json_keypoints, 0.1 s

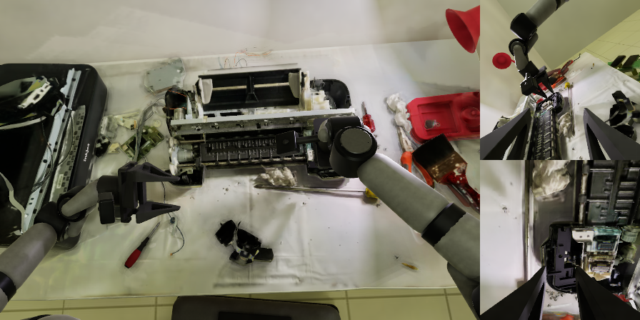R 476 -138 82, 0 1 -100, 99 12 0, 29. L 348 154 188, 1 -100 1, -82 -1 -58, 53. Camera 153 -30 888, 36 9 -93, 8 -99 -6
{"right": {"points": [476.0, -138.8, 202.1, 451.6, -140.7, 82.0, 500.7, -134.8, 82.2]}, "left": {"points": [346.9, 273.6, 187.5, 318.5, 153.1, 167.1, 378.2, 154.1, 209.2]}}

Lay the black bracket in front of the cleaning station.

{"right": {"points": [475.8, -149.4, 234.5, 450.7, -151.6, 114.6, 500.2, -146.7, 114.5]}, "left": {"points": [346.9, 273.5, 187.5, 318.1, 153.0, 166.9, 378.6, 154.1, 209.6]}}
